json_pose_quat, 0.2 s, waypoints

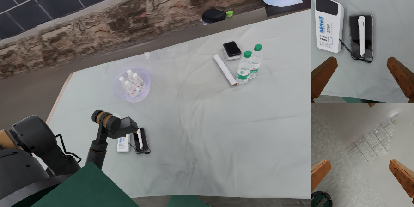R 448 -430 -43, 41 -2 -91, -3 -100 1, 72. L 323 503 165, 11 11 -99, 73 -68 0, 60. Base. Head 36 59. Camera 265 31 833, 32 53 -78, 54 -79 -31
{"right": {"position": [0.448, -0.430, -0.043], "rotation": [0.009, 0.978, -0.013, 0.207], "gripper": 0.072}, "left": {"position": [0.323, 0.503, 0.165], "rotation": [0.031, -0.915, -0.396, -0.073], "gripper": 0.060}, "base": [0.000, 0.000, 0.000], "head": [0.633, 1.034]}

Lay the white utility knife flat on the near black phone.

{"done": true}
